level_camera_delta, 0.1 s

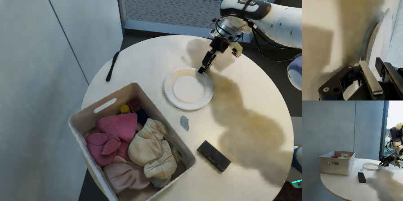R 239 839 598, -52 56 -65, -35 -83 -43, 28. Camera 865, 0 88 47, 100 0 0

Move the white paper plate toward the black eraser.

R498501499500500500499
